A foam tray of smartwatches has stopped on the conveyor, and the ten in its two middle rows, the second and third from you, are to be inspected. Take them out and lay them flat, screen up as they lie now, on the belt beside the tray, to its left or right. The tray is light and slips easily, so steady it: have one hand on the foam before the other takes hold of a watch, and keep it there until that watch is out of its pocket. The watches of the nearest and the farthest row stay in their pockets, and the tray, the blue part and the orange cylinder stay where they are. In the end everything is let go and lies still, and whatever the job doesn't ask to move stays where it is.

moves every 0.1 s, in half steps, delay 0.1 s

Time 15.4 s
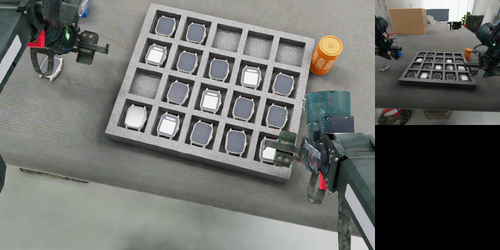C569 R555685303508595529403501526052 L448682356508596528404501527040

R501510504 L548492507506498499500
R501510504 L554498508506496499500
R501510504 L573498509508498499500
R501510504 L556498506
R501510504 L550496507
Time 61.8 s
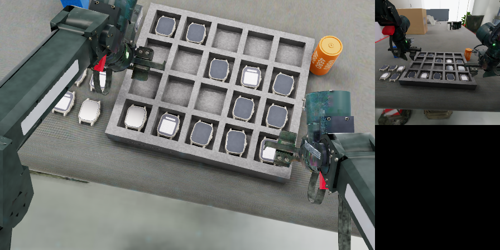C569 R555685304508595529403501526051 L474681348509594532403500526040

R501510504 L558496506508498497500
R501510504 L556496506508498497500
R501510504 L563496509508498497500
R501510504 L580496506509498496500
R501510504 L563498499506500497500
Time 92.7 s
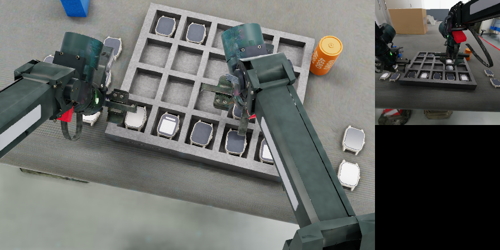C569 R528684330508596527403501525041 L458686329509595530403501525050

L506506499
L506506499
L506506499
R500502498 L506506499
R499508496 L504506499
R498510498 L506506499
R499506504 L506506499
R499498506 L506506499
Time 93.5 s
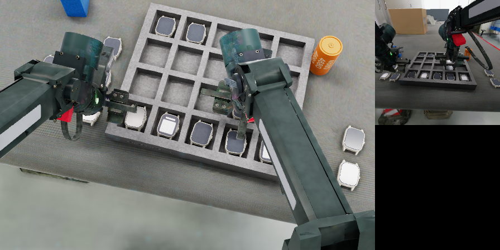C569 R528687329508596525403501525041 L458686329509595530403501525050

R501500504 L504506499
R500504502 L506506499
L506506499
R501496504 L504506499
R501494504 L506506499
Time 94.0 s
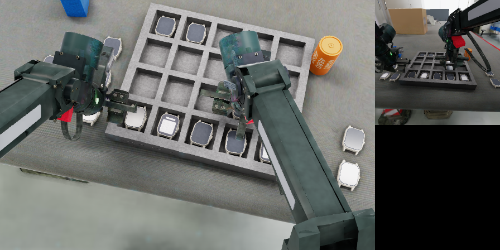C569 R527689329508596526403501525041 L458686329509595530403501525050

R501494504 L506506499
R501494504 L506506499
R500496502 L504506499
R502496502 L506506499
L506506499
L506506499
L506506499
L506506499
L506506499
L504506499
L504506499
R500500500498500500489 L506506499
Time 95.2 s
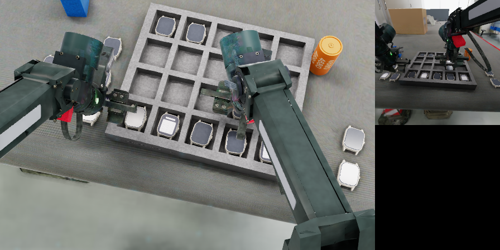C569 R528688329508596526403501525041 L458686329509595530403501525050

R500500500498500500489 L506506499
R500502500498500500492 L504506499
R499508496498500500493 L506506499
R498506498498500500493 L506506499
R498496500 L506506499
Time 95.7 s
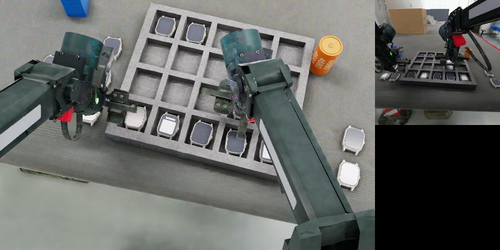C569 R528688329508596526403501525038 L458686329509595530403501525050

R498484500 L506506499
R498468498 L504506499
R498454498 L504506499
R501458496 L506506499
R506472491 L506506499
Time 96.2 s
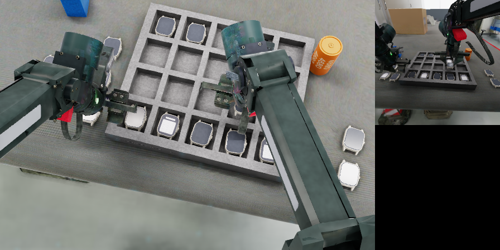C569 R528681330508596526403501525038 L458686329509595530403501525050

R526486475 L504506499
R543488466 L504506499
R555488466 L506506499
R559486467506498501490 L506506499
R553488468506498501490 L506506499
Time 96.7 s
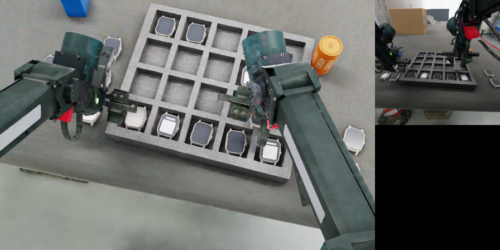C569 R538680320508597524403502526038 L458686329509595530403501525050

R551488466506498501490 L504506499
R552490464 L506506499
R554490462 L506506499
R556490463 L506506499
R558492461 L504506499
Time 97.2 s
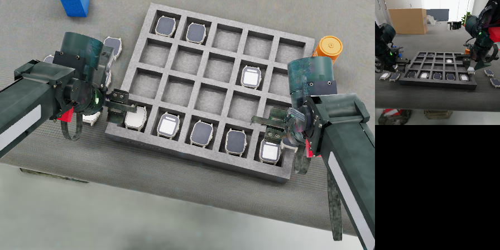C569 R552680310508597524403501526038 L458686329509595530403501525050

R550492464 L504506499
R545506469 L506506499
R542522472 L506506499
R527544481 L504506499
R515556493 L506506499
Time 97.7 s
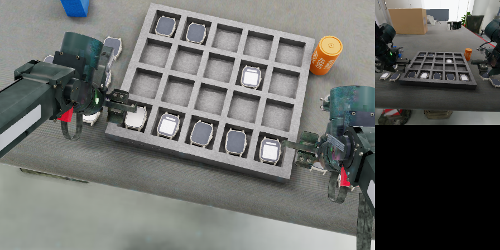C569 R563685300508597524404501526038 L458686329509595530403501525050

R501544506504496499490 L506506499
R499534504 L504506499
R497516507 L506506499
R497510505 L504506499
R496504503502498502514 L506506499
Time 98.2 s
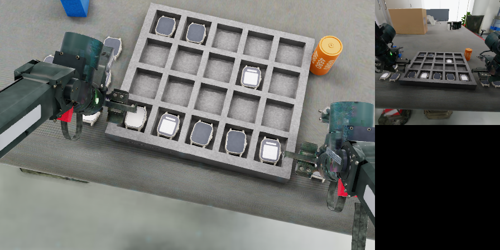C569 R564692301508596525403501525038 L458686329509595530403501525050

R496500503502498502514 L506506499
R496490503502498502510 L506506499
R498480500 L506506499
R498452500 L504506499
R498428502 L504506499
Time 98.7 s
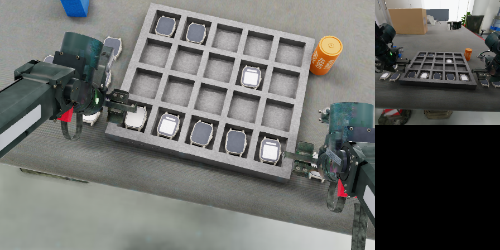C569 R564690300508596525403502525050 L458686329509595530403501525050

R488428514 L506506499
R482444522502500500500 L506506499
R464470537504500499490 L504506499
R454486551508500499490 L506506499
R463498543506500499494 L506506499
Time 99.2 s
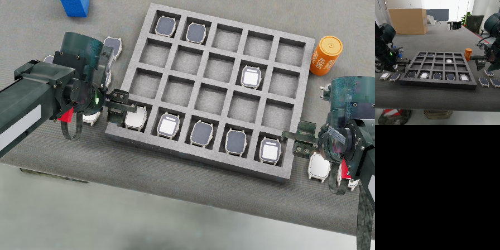C569 R558679308508595530403501524042 L458686329509595530403501525050

R466498545506502499500 L504506499
R463498555508502499500 L506506499
R456500561510502498500 L506506499
R452500560510502498500 L504506499
R454498561510502498500 L504506499
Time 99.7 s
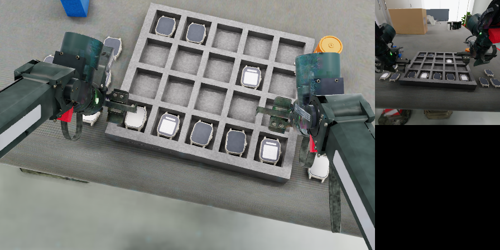C569 R549679321509593536403501524041 L458686329509595530403501525050

R455498563508502497500 L506506499
R454500561508502497500 L506506499
R456500559508502497500 L504506499
R459500552508502499500 L504506499
R476502533 L504506499
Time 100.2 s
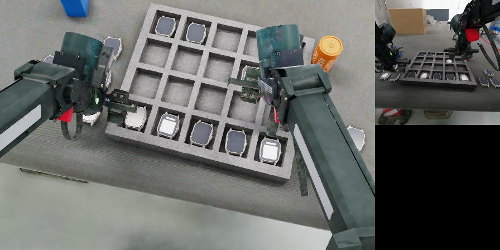C569 R538679337511590543403501524041 L458686329509595530403501525050

R480506526504502499500 L506506499
R483506528 L506506499
R478506526504502497500 L506506499
R479508520 L504506499
R486506513 L504506499
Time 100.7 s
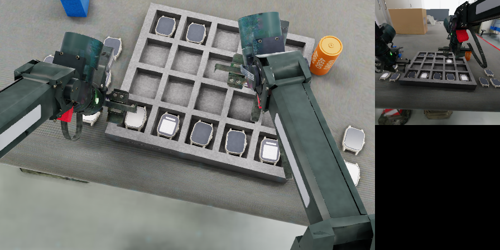C569 R534680343512588545403501524041 L458686329509595530403501525050

R493510507 L506506499
R497512507 L506506499
R495514507502500500500 L506506499
R493516505 L506506499
R493508505 L504506499
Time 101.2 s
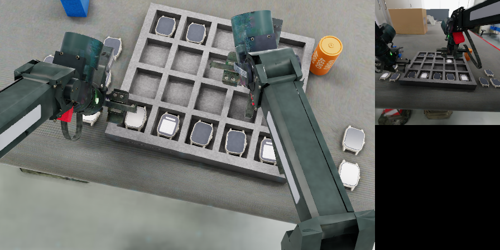C569 R533683344512589545403501524041 L458686329509595530403501525050

R493504507 L506506499
R497508505 L506506499
R499508504 L504506499
R498504502 L504506499
L506506499
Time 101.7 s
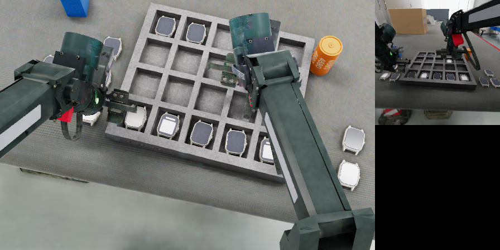C569 R532684345512588546403501524041 L458686329509595530403501525050

L506506499
L506506499
L506506499
L504506499
L504506499
L506506499
L504506499
L504506499
R500506500 L506506499
R500510500 L506506499
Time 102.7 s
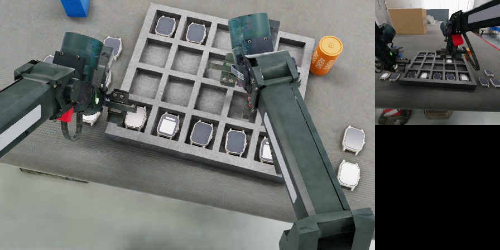C569 R532684345512588546403501524041 L458686329509595530403501525050

R500514498 L506506499
R500514500 L506506499
R500506500 L504506499
R500504502 L504506499
R500510500 L506506499
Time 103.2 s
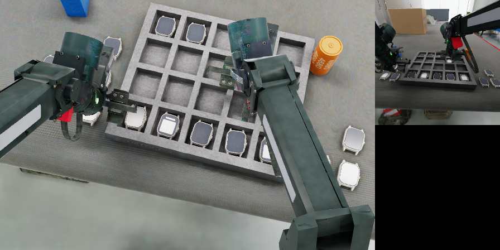C569 R532687345512588546403501524041 L458686329509595530403501525050

R500504500 L506506499
L504506499
L504506499
L506506499
L504506499
L504506499
L506506499
L506506499
R502500500500502500489 L506506499
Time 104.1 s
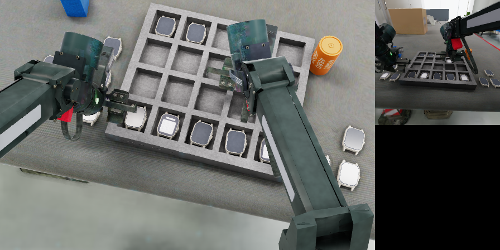C569 R532688345512588546403501524041 L458686329509595530403501525050

R502500500500500500489 L504506499
R500498500500500500492 L504506499
R500498500500500500493 L506506499
R500498500500500500493 L506506499
R502490500 L504506499
R500480500 L504506499
R500460500 L506506499
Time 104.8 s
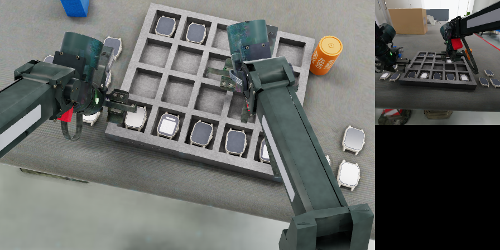C569 R532687345513588545403501525038 L458686329509595530403501525050

R499444504 L504506499
R508456497 L504506499
R516476487 L506506499
R537494471 L506506499
R553488470 L504506499
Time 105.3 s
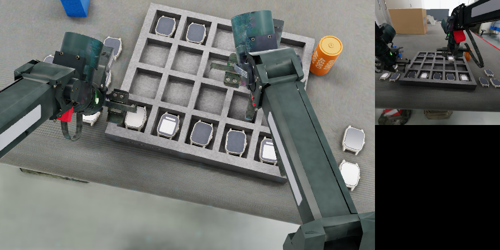C569 R535681340513590543403503525038 L458686329509595530403501525050

R545480482508498501490 L506506499
R543482482508498501490 L504506499
R544488472506496501490 L506506499
R553488466506496501490 L506506499
R541484482508498501490 L504506499
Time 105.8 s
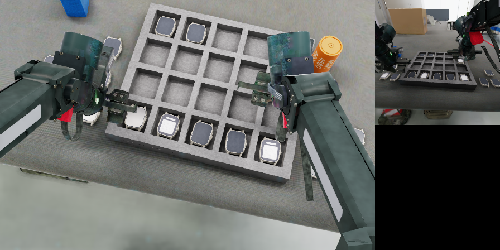C569 R548680331513589543403502525038 L458686329509595530403501525050

R541484482508498501490 L504506499
R542488472506496501490 L506506499
R553490466504496501490 L506506499
R543486482506498501490 L504506499
R537496481506496501490 L506506499
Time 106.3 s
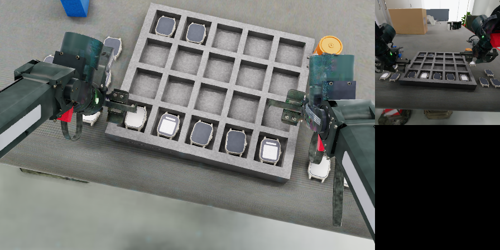C569 R561680323514589544404502527038 L458686329509595530403501525050

R538508475506494501490 L506506499
R531508480504496501490 L504506499
R525526493 L504506499
R511544502506496501490 L506506499
R503536504506496501490 L506506499
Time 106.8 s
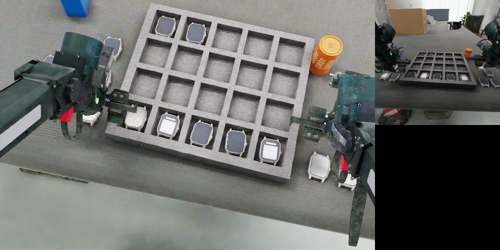C569 R568686318514588545403502526038 L458686329509595530403501525050

R499530506 L504506499
R498520511506498499490 L506506499
R496518511 L506506499
R495512505 L504506499
R495502507502498500514 L504506499
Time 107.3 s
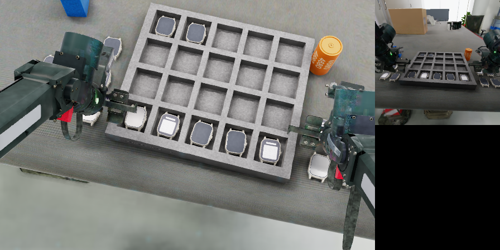C569 R568692317513588545403501526038 L458686329509595530403501525050

R495498507502498500514 L504506499
R497486507502498500510 L506496499
R497476507 L506484499
R493444497 L504452499
R492414489 L504422499
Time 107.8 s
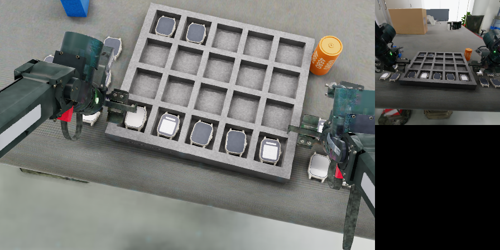C569 R568690317513589544403502526050 L458685329508595529403501525050

R489398474 L506402499
R486404456 L505404495
R486434458500498500530 L504432491496502501529
R488458470500498502530 L502456491496502501529
R493482485500498502517 L502482491496500501517
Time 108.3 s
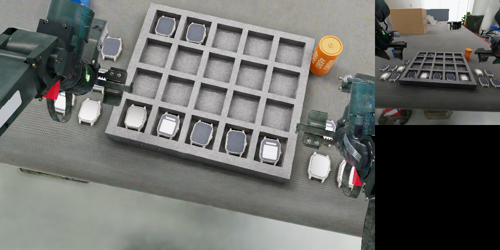C569 R567671309513588546403502525078 L458666330509595530403501525076

R495490495 L503490493
R494494501 L504492497
R494494503 L506492497
R494492503 L506494499
R497492505 L506494499
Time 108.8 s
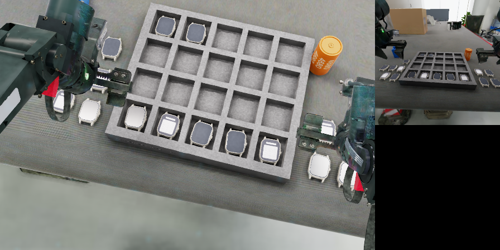C569 R567670308513588546403502525080 L458666329508595529403500525079

R497494505 L504494499
R498498502 L502496500
hold
hold
hold
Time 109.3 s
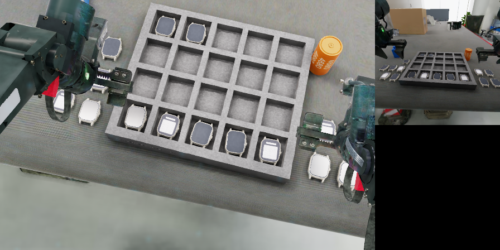C569 R566670309513588546403501525080 L458665329508595529403501525079

hold
hold
hold
hold
hold
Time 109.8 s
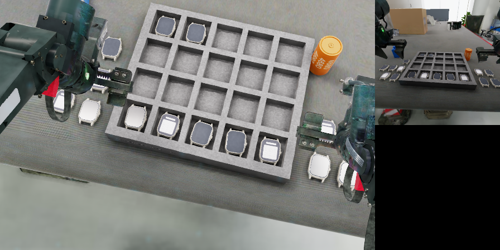C569 R566670309513588546403501525080 L458665329508595529403501525079

hold
hold
hold
hold
hold
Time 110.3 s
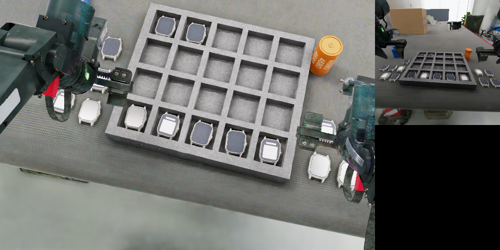C569 R566670309513588546403501525080 L458665329508595529403501525079

hold
hold
hold
hold
hold
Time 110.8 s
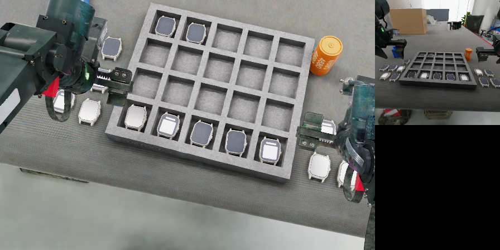C569 R566669309513588546403501525080 L458665329508595529403501525079

done
